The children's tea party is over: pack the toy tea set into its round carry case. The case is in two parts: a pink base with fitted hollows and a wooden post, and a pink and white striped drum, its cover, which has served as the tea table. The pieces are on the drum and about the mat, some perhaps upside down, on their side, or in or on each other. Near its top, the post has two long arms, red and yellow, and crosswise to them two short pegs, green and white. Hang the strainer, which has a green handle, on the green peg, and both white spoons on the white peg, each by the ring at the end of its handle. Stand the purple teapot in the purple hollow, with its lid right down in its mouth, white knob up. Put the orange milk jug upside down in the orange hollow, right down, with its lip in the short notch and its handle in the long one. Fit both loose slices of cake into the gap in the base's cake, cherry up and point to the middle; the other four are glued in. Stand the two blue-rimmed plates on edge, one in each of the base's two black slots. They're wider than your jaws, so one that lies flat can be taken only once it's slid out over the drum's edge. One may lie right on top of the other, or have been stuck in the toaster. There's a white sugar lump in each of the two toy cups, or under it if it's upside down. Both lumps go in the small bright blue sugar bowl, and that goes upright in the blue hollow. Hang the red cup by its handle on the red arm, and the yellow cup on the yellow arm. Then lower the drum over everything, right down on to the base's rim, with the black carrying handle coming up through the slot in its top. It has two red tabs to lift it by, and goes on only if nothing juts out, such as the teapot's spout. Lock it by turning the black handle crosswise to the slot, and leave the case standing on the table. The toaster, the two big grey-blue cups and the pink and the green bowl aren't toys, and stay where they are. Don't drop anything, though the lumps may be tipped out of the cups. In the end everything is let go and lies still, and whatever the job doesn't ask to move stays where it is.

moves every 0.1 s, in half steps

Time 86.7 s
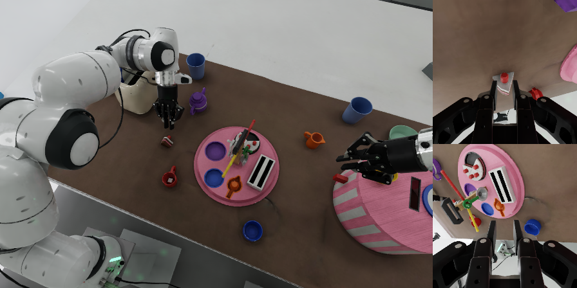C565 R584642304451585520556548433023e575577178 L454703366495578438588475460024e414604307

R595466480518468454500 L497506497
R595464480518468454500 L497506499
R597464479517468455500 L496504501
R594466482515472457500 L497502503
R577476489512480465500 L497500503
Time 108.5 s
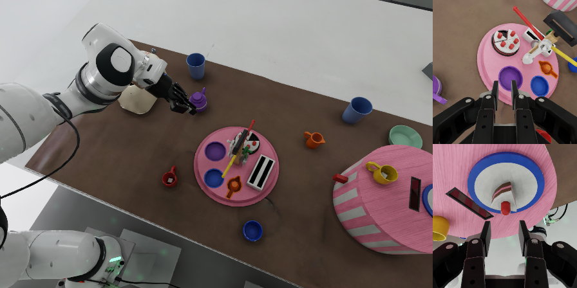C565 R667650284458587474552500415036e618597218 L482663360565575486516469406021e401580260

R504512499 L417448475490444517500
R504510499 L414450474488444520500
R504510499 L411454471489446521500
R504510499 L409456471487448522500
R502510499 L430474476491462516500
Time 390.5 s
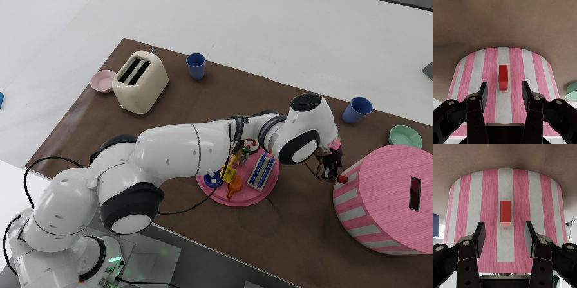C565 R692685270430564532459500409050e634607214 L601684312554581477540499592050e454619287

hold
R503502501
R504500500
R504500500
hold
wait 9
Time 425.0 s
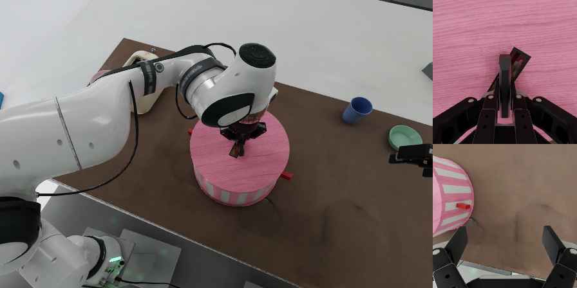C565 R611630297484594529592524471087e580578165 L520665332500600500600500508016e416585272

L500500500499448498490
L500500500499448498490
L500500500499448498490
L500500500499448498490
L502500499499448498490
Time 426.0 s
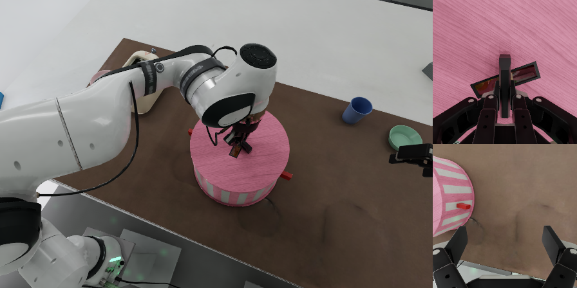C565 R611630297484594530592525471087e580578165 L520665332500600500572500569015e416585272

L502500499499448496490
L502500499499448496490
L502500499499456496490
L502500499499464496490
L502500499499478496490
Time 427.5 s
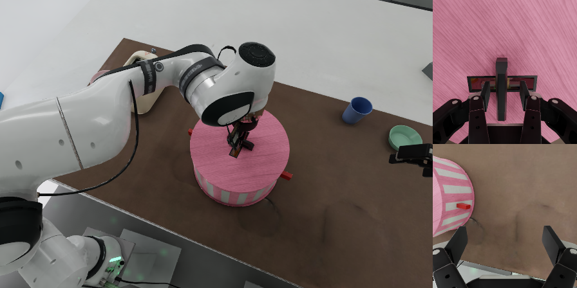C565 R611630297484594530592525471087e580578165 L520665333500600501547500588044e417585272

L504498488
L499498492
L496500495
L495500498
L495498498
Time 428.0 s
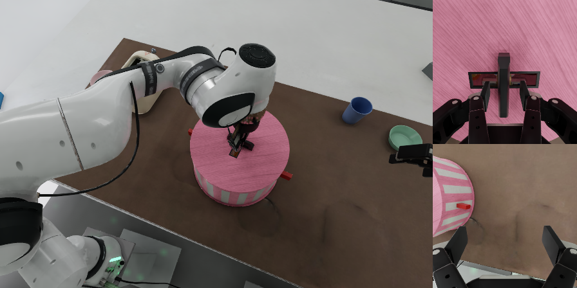C565 R611630297484594530592525471087e580578165 L521666332501600499547500588044e417585272

L495496498
L495484498
L495470498
L487446501502504499500
L481424501502506499500
L454424508504518499500
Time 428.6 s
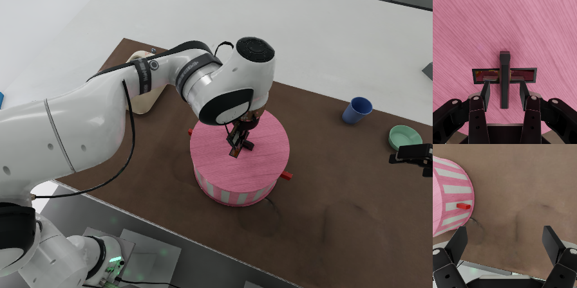C565 R611630297484594530592525471087e580578165 L520660332502600501548498588044e415584269

L430434515506530500500
L425454517506530500500
L410468516506534500500
L403476515506536500500
L408482513508536499500
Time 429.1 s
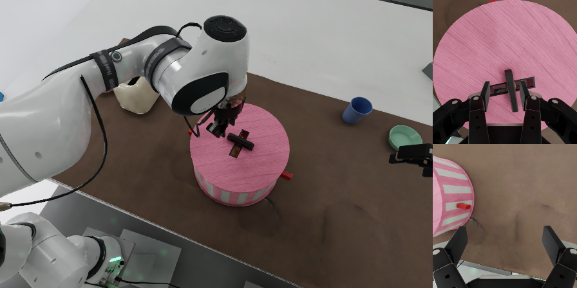C565 R611630297484594530592525471087e580578165 L507651336505600504564494577044e407581262

L407480515510536498500
L406480513512540497500
L415482512512536497500
L412480511512538497540
L410478512512540497540
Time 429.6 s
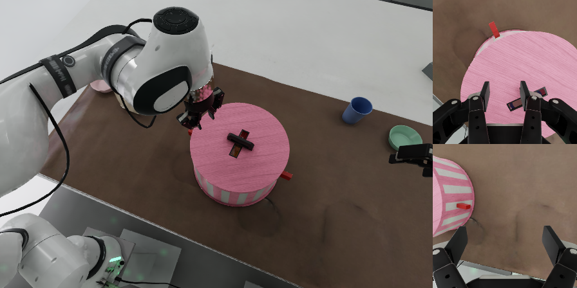C565 R611630297484594530592525471087e580578165 L491647339509599509580488559052e397579252

L418482511510536498540
L416480511512538497529
L413480513512540497516
L425482510512536497500
L421480512512538497500
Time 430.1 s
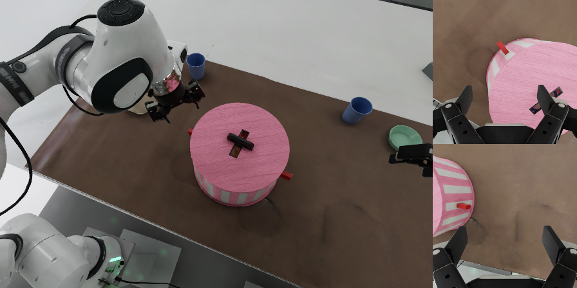C565 R611630297484594530592525471087e580578165 L476642343514598512591483539088e389580243

L416478511512540497500
L426480510512536497500
L423478511512536497500
L420478510512540497500
L428480509512536497500
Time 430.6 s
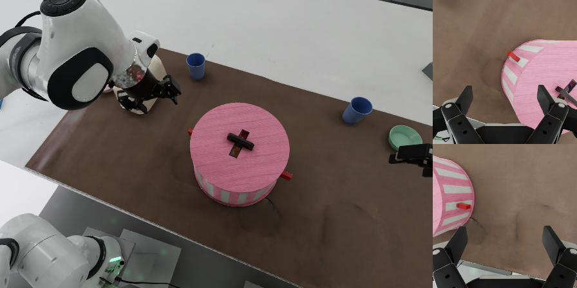C565 R611630297484594530592525471087e580578165 L461639346520597514596478516088e382581237

L425478510512538497500
L422476509512540497500
L428476509512538497500
L431476506510536498500
L438478501509534501500
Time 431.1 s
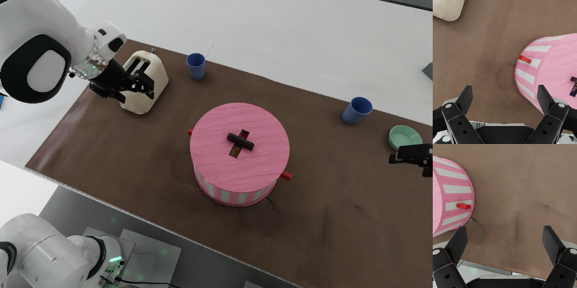C565 R611630297484594530592525471087e580578165 L446635351526595516596475493088e375583233

L447478497509530501500
L457480495507526502500
L467482494505522502500
L474486493505520502500
L478486494503518503500
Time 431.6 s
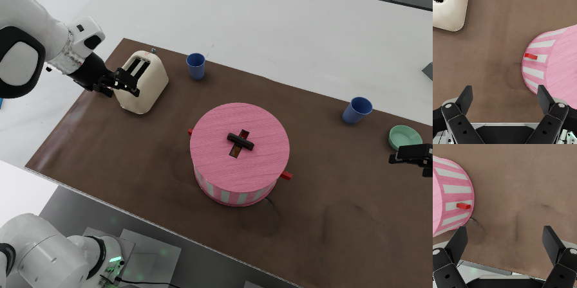C565 R611630297484594530592525471087e580578165 L438633352530594516594473480088e372584232

L480486493503516503500
L483486494503514503500
L483484494503512503500
L483484494503512503500
L486484493504512505500
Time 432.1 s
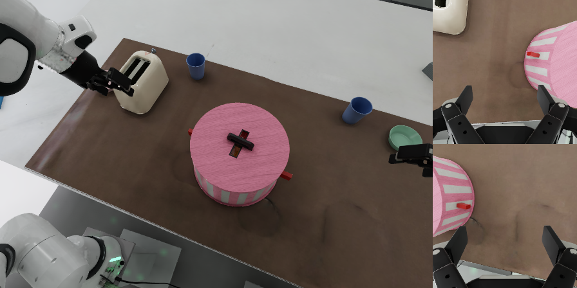C565 R611630297484594530592525471087e580578165 L435632353531594515593473475088e371585231

L491484493502510506500
L496486491502508506500
L497486493502506506500
L497486493502504506500
L497486493502504506500
L496486495502504506500
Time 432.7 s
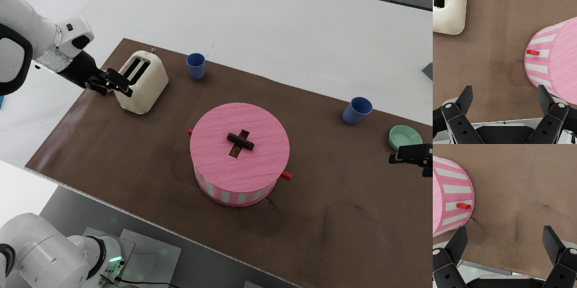C565 R611630297484594530592525471087e580578165 L435631352532594515592473472088e370585231

L495490498
L494494502
L494500502
L497502503
L499504503
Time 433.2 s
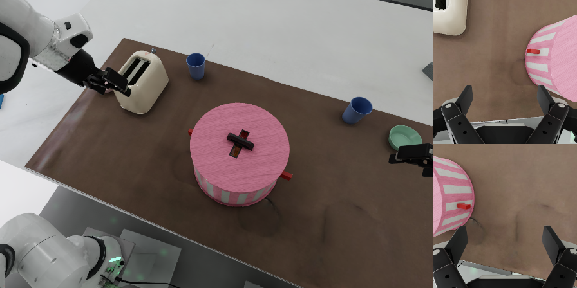C565 R611630297484594530592525471087e580578165 L434630351530594515592475471088e370585231

L499502503
hold
hold
hold
hold
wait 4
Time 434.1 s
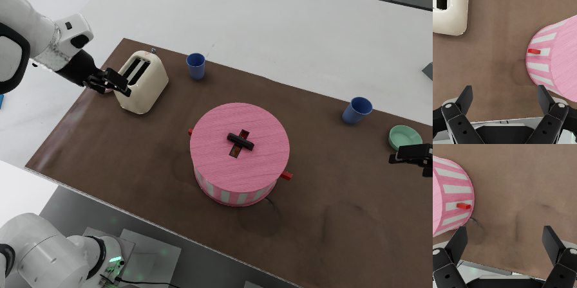C565 R611630297484594530592525471087e580578165 L434630351530594515592475471088e370585231

hold
hold
hold
hold
hold
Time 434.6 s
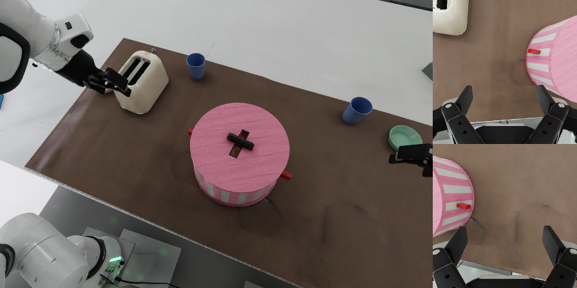C565 R611630297484594530592525471087e580578165 L434630351530594515592475471088e370585231

hold
hold
hold
hold
hold
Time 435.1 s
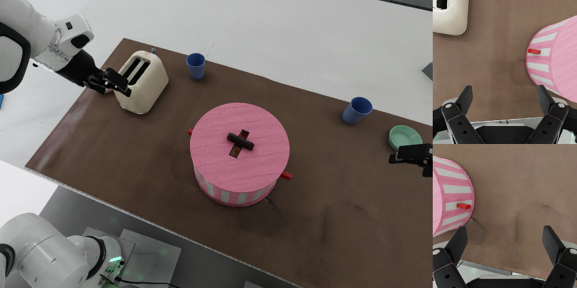C565 R611630297484594530592525471087e580578165 L434630351530594515593475471088e370585231

hold
hold
hold
hold
hold
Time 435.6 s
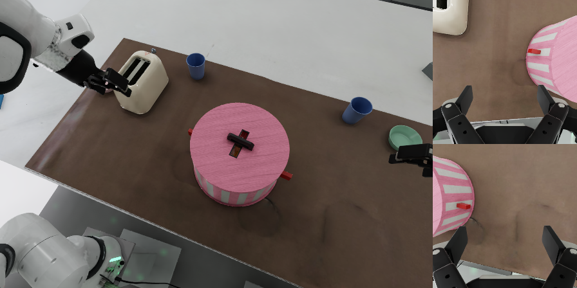C565 R611630297484594530592525471087e580578165 L434631351530594515593475471088e370585231

done
